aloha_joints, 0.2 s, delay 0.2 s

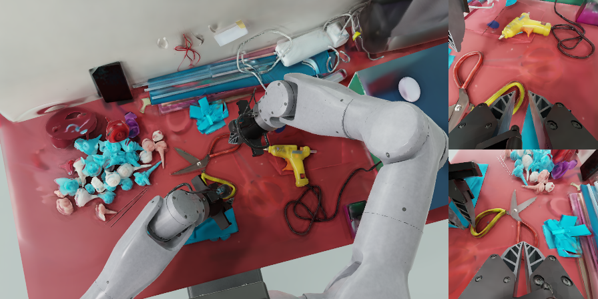R joints 2 -56 -50 -78 61 -4 36, 416 -96 55, -3 54 -84, 100 5 -1, 0. L joints 84 -63 -42 -109 5 53 -34, 284 -54 22, 19 -53 -82, -94 -34 0, 22. Camera 111 -6 1274, 23 -5 -97, -23 -97 0
[1.464, -1.101, -0.731, -1.900, 0.085, 0.917, -0.590, 0.26, 0.041, -0.976, -0.872, -1.367, 1.072, -0.067, 0.620, 0.00]

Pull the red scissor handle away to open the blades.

[1.489, -0.927, -0.846, -2.122, 0.015, 0.994, -0.677, 0.26, 0.196, -0.811, -0.927, -1.496, 1.022, -0.066, 0.686, 0.00]
